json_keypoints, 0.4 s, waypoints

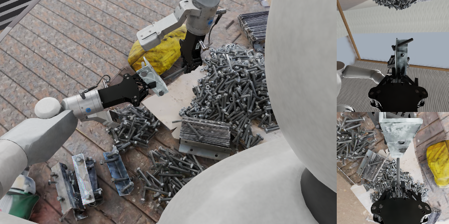R 461 -35 256, 7 12 -99, 100 3 8, 14. L 441 69 247, 4 -100 3, 99 4 9, 3. Camera -12 181 811, 52 -18 -83, -33 -94 0
{"right": {"points": [451.8, -48.5, 374.5, 443.9, -35.0, 254.4, 477.4, -34.1, 256.9]}, "left": {"points": [436.8, 189.0, 243.7, 452.5, 69.5, 248.1, 429.8, 68.6, 246.0]}}

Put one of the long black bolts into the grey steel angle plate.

{"right": {"points": [453.3, -39.1, 369.7, 452.1, -25.1, 250.2, 472.0, -24.7, 251.7]}, "left": {"points": [436.8, 189.0, 243.7, 451.2, 69.5, 248.0, 431.3, 68.7, 246.1]}}
